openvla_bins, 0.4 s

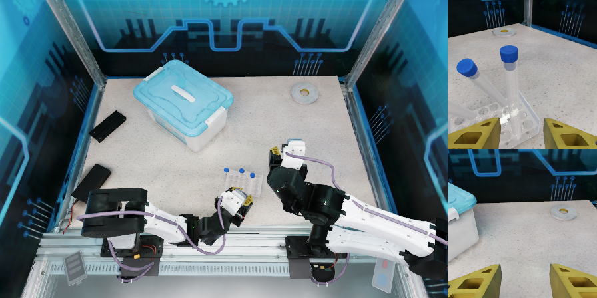R 173 4 788, 1 -71 70, 100 0 -1, 34. L 64 146 869, 62 -56 55, 77 54 -33, 30. Camera 953, 0 -50 -87

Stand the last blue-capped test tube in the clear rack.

128 128 128 128 128 128 93 117 137 108 129 130 128 85
